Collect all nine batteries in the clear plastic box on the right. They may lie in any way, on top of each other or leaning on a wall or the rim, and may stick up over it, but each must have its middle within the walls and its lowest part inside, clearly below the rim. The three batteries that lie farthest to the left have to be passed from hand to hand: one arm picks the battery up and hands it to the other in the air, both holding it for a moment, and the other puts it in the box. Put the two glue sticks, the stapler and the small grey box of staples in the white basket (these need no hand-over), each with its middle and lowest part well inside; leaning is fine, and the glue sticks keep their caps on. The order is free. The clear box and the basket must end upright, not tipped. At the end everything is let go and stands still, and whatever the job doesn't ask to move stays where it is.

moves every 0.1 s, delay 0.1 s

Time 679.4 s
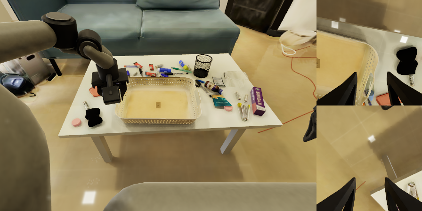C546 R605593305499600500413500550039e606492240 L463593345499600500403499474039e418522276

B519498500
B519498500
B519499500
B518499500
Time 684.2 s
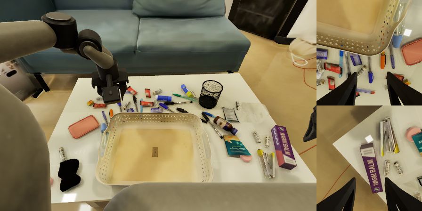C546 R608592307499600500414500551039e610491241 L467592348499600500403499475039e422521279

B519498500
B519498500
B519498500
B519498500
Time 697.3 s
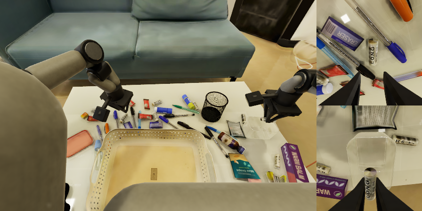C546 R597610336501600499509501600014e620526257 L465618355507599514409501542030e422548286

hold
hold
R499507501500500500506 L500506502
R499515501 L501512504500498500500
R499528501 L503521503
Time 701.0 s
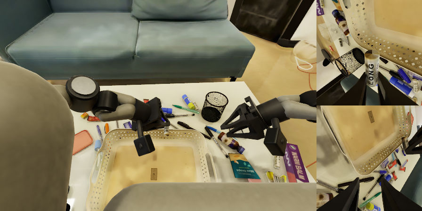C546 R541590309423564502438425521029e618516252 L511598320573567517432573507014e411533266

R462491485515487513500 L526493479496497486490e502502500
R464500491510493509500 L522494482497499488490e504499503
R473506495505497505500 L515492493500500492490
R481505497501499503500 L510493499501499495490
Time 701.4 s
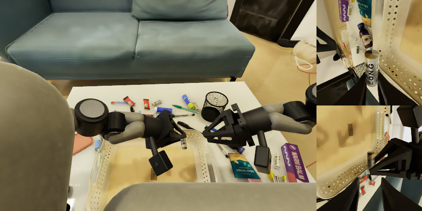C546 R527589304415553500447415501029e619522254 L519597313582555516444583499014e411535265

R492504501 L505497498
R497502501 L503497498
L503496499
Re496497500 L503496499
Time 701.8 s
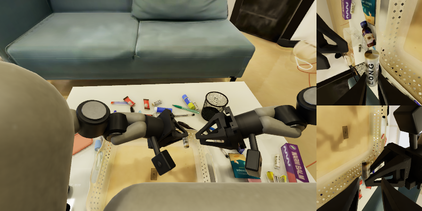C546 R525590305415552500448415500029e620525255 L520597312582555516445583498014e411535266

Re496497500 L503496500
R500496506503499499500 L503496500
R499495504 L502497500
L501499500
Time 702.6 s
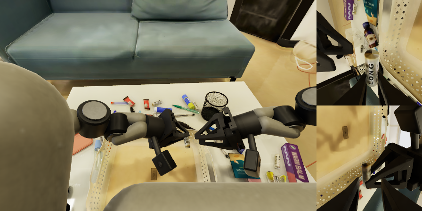C546 R525590305415553501447415501029e619525255 L520596312583554516446584499014e411535266

hold
hold
R495506500
R490512500
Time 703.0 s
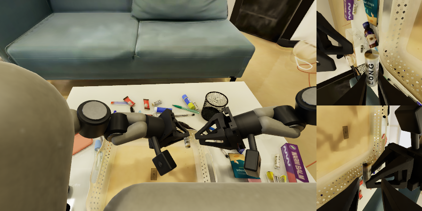C546 R525590305415552500448415500029e619526256 L520596312583554516446584499014e411535266

R486514500
R485514500
R486511500
R489509501e496506508
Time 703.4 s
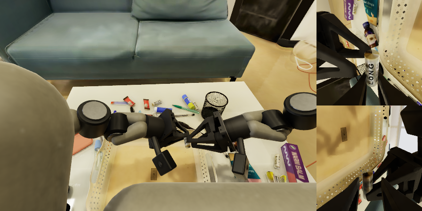C546 R519594304415552500448415500029e619531258 L520596312583553516446584499014e411535266

R494507501500501499478e496499506
R497499505503500499478
R500497508503501499489
R501501505501501500493
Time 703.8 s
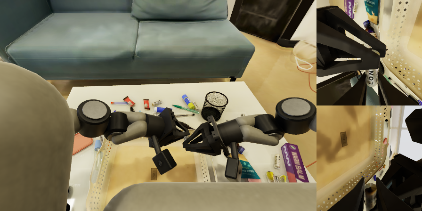C546 R517597303415552498448415501015e618533260 L520596313583553517446584499014e411535266

R500501504501501500493
R501500504501501500493
R501500504 L500501498
R501500504 L500500498
R501500503 L500500498
R501500503 L500500498
R500501503 L501500498
R500500503 L501500498
R501500503 L501500498
R501501503 L501500498
R501501502 L501500498
R501500502 L501500498
R501500502 L501500498
R500500502 L501500497
R500500502 L501500497
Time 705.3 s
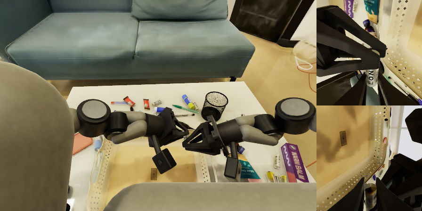C546 R517597303415552499448415501015e618533260 L520596313583553517446584499014e411535266

R501500502 L501500497500501499515
R501500502 L501500497500501499515
L501500498499500500512
R499500496 L501498501
R499500496 L501498501
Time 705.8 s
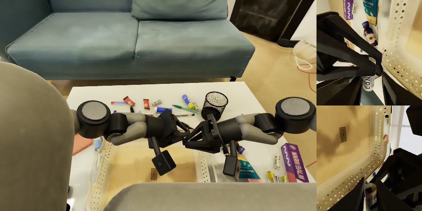C546 R517597305415552501448415500015e618532259 L520596312583554516446584499026e411534265

R500500496 L501498501
R506496497 L494494500
R512493498 L487490499
R526492504494504495490 L467492508493496503507
R536493509488508491490 L451498520486490508507
R547503517482515484490 L436508538480482515500e503466488
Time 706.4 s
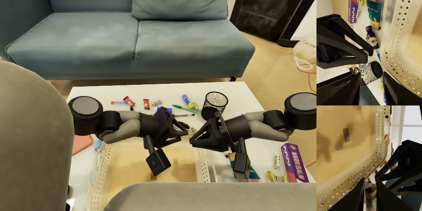C546 R526594306418557500443418511015e618526257 L513592312582555513446583487032e411528262

R550510521477519481490 L429516544474478518500e504475494
R551512521476523479490 L428515547474475519500
R549512521478524479490 L430513546476474518500
R550511523480527479490 L430514545477472519500
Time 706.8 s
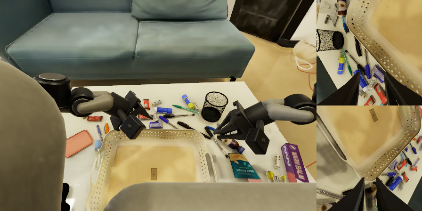C546 R546598315438578501434447553015e617519253 L486599327562578509441554440033e412521260

R551512522481528480490 L429513547479470520500
R551512521483530480490 L432511545481469519500
R550512521485530479490 L432511545483467519500
R548511521488530480490 L433511544486466519500
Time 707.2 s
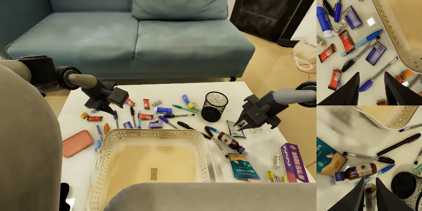C546 R565603324461592501450478584015e616516251 L462604343538592506460522411033e413521264

R545510521491530481490 L435510543488467519500
R538508519494527484490 L441509538491469518500
R533508517496524486490 L447508535493472517500
R525507513497519489490 L463513526496480512500
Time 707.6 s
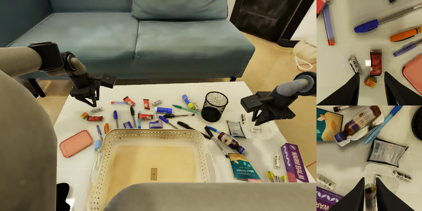C546 R586608332489599501492498600015e616517255 L435610359508600500505499400033e417526275

R518505510498514491490 L474518520499486508500
R512503508499510494490 L486519509499493504500
R510502507500508495490 L491518502499496502500
R505501503500504497490 L494508501
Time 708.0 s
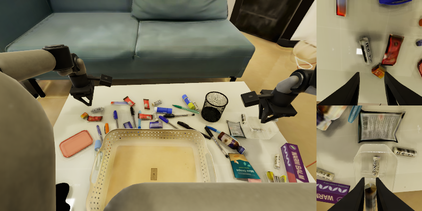C546 R593610336500600500509500600015e616520258 L431617363502600498515497401033e419531281

R500501501 L492502503
L491499503
L491498503
L492499503
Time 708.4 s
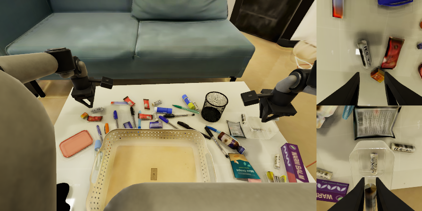C546 R593610336501600501510499600015e616521259 L431618363502600498515498401033e420532281

L492498503
L494498502
L496499502
L497499501
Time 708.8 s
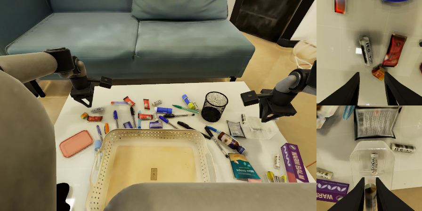C546 R593610336501600500509500600015e616521259 L429618364501600498517498401033e420532281

hold
hold
hold
R500507499 L506503503500496500500
R500513499 L512507505500492500500
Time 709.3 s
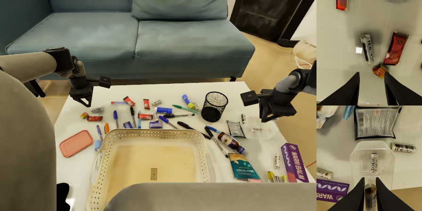C546 R593610336501600500509500600015e616522259 L428618364500600499520499402033e420533283

R500523500500499501490 L522517509500490499500
R499532499 L525525509500488498500
R498531498 L518528504499492498500
R496525499 L510525500498497499500
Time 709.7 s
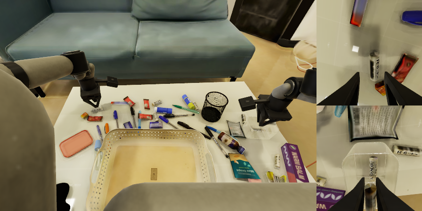C546 R594620336501600500510500600015e617525261 L436625368500600500533500406033e424538287

R498516501 L502517499
R498512501 L499512500
R498507501501499501514 L501507500500500500474
R498504500501499501508 L501504500500501500474
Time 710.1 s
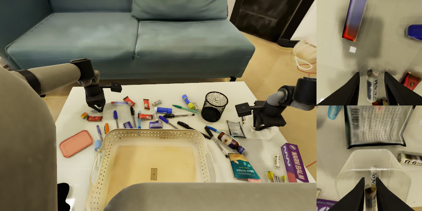C546 R594624336500600500509500600016e617528263 L436630367500600498534498406021e425541289

R498502500501499500506 L500502500500501500486
R498501500 L501501500
hold
L501502499
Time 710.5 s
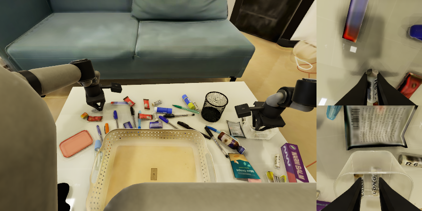C546 R594625336501600500509500600023e617529263 L436630368500600499534499406014e425542289

L501502499500500499494
L501501499500500499494
L500501499500500500494
R499494500 L500494499
R499487500 L500486499
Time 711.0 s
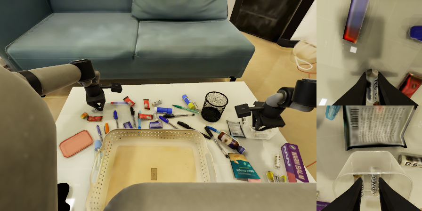C546 R593625337501600501508499600023e617528262 L436630368500600499534499406014e425540288

R495473498499497502500 L506470497500503498490
R494461497499494504500 L508455495500506496490
R479462495502482511507 L526458483502518490490
R468468492504473517507 L543469470503529485490
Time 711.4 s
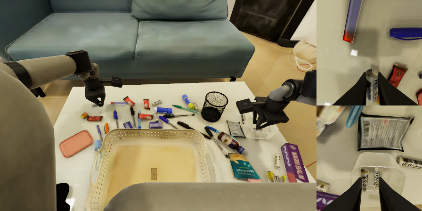C546 R588613335492600501495499600025e617523259 L443617366508600501521499402014e421535284

R462476487505469519505 L551483459504534483490
R463480488507470518500 L548487460507533483490
R462481489510471519500 L548486462510532482490
R461481489511471520500 L551486461511532482490
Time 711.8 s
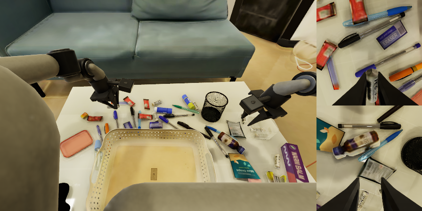C546 R569604330464593501454481587029e617519255 L465610350533594500472510405014e415529274

R464482489514472519500 L552486461513531482490
R463482490516473518500 L552487462516530482490
R460482489518474519500 L552487462518529482490
R459482490520475520500 L553487461519528482490
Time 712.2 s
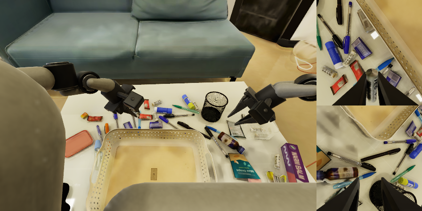C546 R553596326439579501434449556029e617521256 L487604335557582500441541431014e413529269

R460483488520477519500 L554486462521527482490
R459483488521478518500 L553487463522525482490
R462484489520482516500 L548488466521521484490
R466487490518485515500 L544488469519518485490
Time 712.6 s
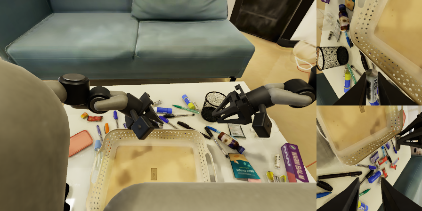C546 R538589322421561502440422516029e618527260 L507600321575566500436571471014e412533269

R470497493512491510500 L536489476516514488490
R473506498507495505500 L528492481512510490490
R479508499503498502500 L521493486509507493490
R486507500 L517494490508505494490
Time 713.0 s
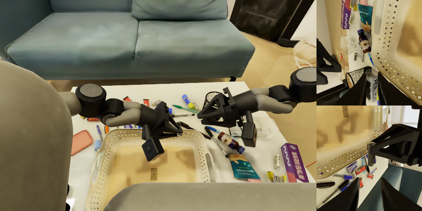C546 R527589320415552500448415501029e618532262 L518597313583556498444583495014e413538270

R494505501 L511495495505502496490
R498503501 L506497498
R501502501 L503498500
R501502501 L502498500
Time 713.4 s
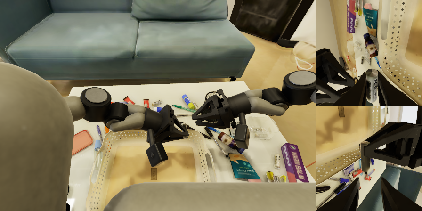C546 R525589320415552500448415501029e618534263 L520596312584554499446584499014e413539270

R501502501 L502498500
R501502501 L502498500
hold
hold
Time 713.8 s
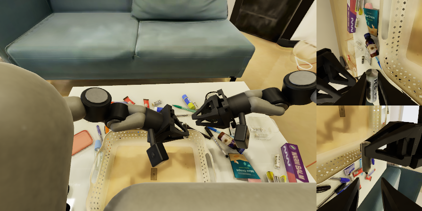C546 R525590320415552501448415500029e618535264 L520596312585553499447585499014e413539270

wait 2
R496504500
R493508499
R488511497
R485512497
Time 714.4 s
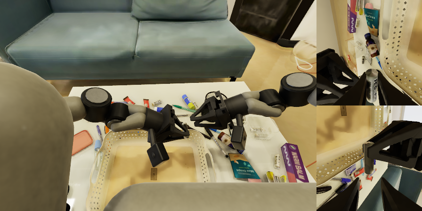C546 R524593320415553501447415500029e618537264 L521596312585553499447585499014e413539270

R485510498
R486508498
R489505499
R491504500
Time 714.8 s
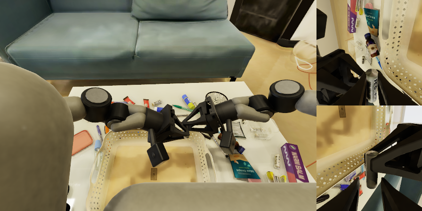C546 R518596320415553501447415501029e617541266 L521596312585553499447585499014e413539270

R495502500500500500478
R497502500500500500478
R499501500500500500489
R499501500500500500493e498496502
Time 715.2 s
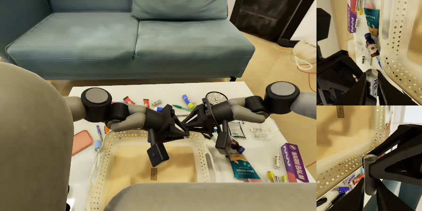C546 R517597320415553501447415500015e616542267 L521596312585553499447585499014e413539270

R499501500500500500493e498496502
R499500499500499501493
hold
hold
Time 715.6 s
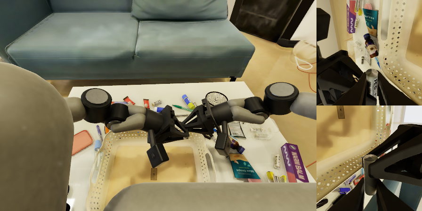C546 R517597319415553501447415501015e616542267 L520596312585553499447585499014e413539270

hold
hold
L500499499500500500515
L500499499500500500515
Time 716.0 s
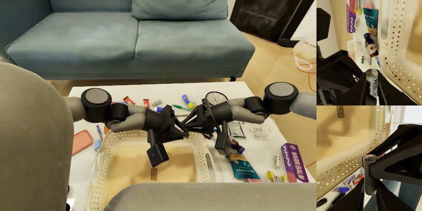C546 R517597320415553501447415500015e616542267 L520596312585553499447585499015e413539270

L500499499500501500513
L498503501
L498502501
L498502501
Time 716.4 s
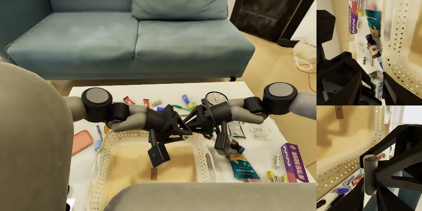C546 R516597319415552501448415500015e616542267 L521595311585553499447585500028e413539270

L498502501
R507496500 L491497501
R512492500 L485492501
R528492504495504495490 L465494500498497506500
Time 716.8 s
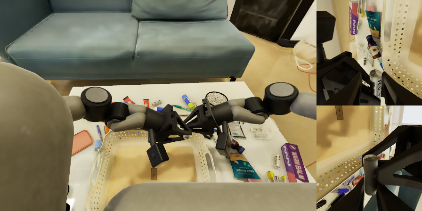C546 R518596319415552500448415501015e617539266 L519594311585552498448585500028e412536268

R539493507489508491490 L450497497495496510500
R552503513483515483490 L434505492493494517500
R556511514478519480490 L426512491491492521500
R558513514476522478490 L420516490491490524500
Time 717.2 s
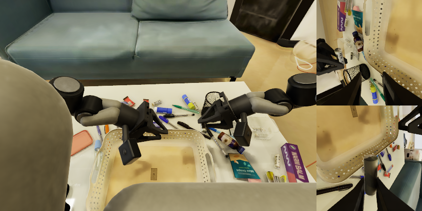C546 R533596322423564501438425525015e617530262 L500594310577564498436576492028e411524260

R559511516478525478490 L419517490491489523500
R559510516481527478490 L419516489492488523500
R560511516482528478490 L419516488493487523500
R560512514483530478490 L420515487493487523500
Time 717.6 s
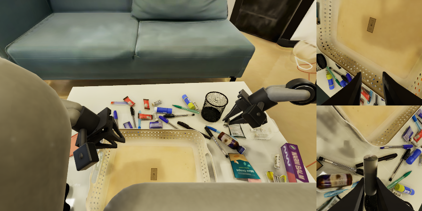C546 R559602328449586501440464571015e617521257 L466600306550587500417548472028e412511246

R559511514485531478490 L420514487494487523500
R557510512488530479490 L421514487495487523500
R555509512490530480490 L421514486496487522500
R548508510493528483490 L426514488497488521500
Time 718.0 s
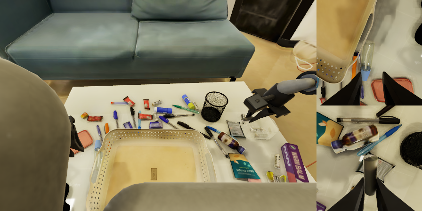C546 R583607334477597501472492596015e616518255 L435605302522598500413520456028e415505240

R542507509495525485490 L433513487497488519500
R529506507496519488490 L453519489498491514500
R524505506497515490490 L466524491498494510500
R517503504499510493490 L484523492498497505500
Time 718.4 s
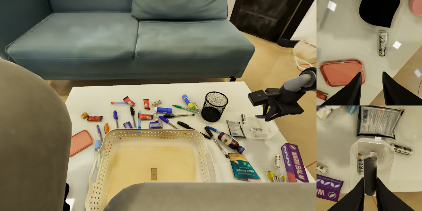C546 R597609337495600501501500600015e616519257 L415611300502600500416502445028e415504239

R514502503499508495490 L494520496
R507501501499505497490 L500512497
R502500501 L499506498
L498502498
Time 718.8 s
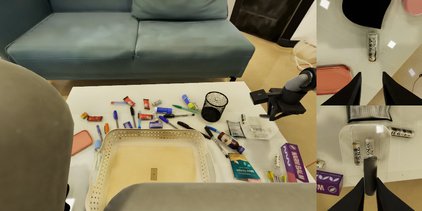C546 R601610338500600500508500600015e616520258 L414616299500600499417500445028e414505240

L498502498
L498502498
L498502498
L498502498
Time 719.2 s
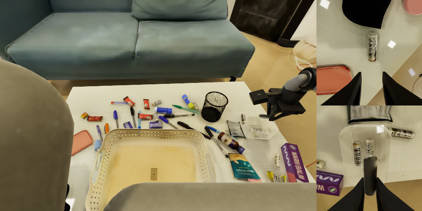C546 R601610338500600500508500600015e616520258 L414616299500600499417500445028e414505240

L499502498
hold
hold
hold
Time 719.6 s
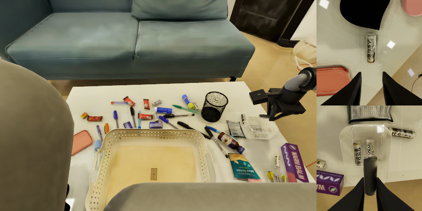C546 R601610338500600500508500600015e616520259 L413616298500600499417499444028e414506240

hold
R499506499 L504503495
R499513499 L507507489500501500500
R499524499 L513517483
R500534498500501500490 L513523481500502499500
R499533497 L510523486
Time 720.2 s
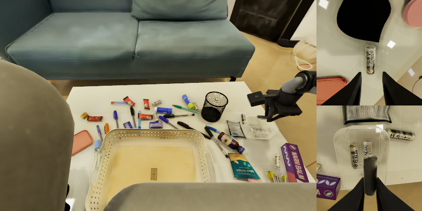C546 R601616339501600500509500600015e616523260 L416623293500600499416499445028e414506240

R498526498 L506520495
R500517500 L503515502
R501512500 L502512501
R501507501501500500514 L500507500500500500479
